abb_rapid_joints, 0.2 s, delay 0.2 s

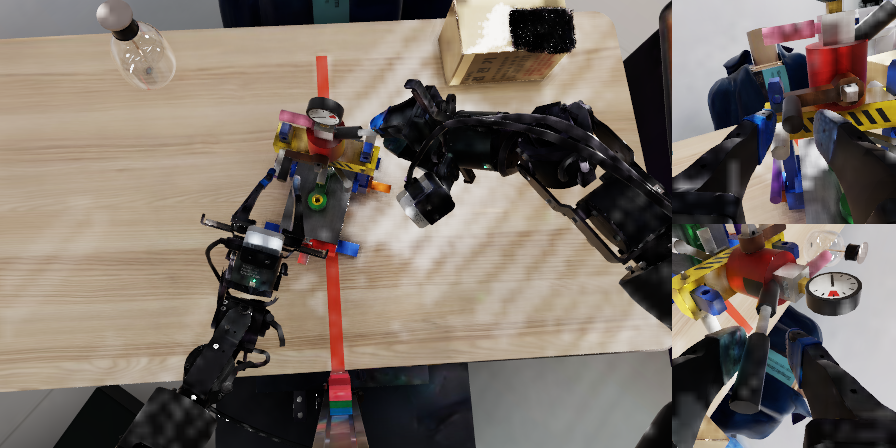R joints 58 50 -67 85 -39 27 33, 374 -68 240, 38 70 -60, 32 51 80, 25. L joints -3 -15 34 66 -10 14 -38, 352 54 163, 93 -32 16, -30 -94 -18, 26. Camera 154 1 750, 22 -2 -98, -5 -100 1
T_ROB_R: MoveAbsJ [57.9,49.6,-67.0,84.9,-39.2,26.8,32.8], vmax, fine, tool0;
T_ROB_R: g_MoveTo 24.9;
T_ROB_L: MoveAbsJ [-2.8,-14.5,34.3,65.6,-10.5,13.9,-38.5], vmax, fine, tool0;
T_ROB_L: g_MoveTo 25.6;

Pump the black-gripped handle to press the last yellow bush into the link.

T_ROB_R: MoveAbsJ [58.2,51.7,-66.6,86.5,-38.1,27.7,33.2], vmax, fine, tool0;
T_ROB_R: g_MoveTo 25.0;
T_ROB_L: MoveAbsJ [-0.9,-15.4,34.1,67.1,-10.5,14.3,-39.4], vmax, fine, tool0;
T_ROB_L: g_MoveTo 26.7;
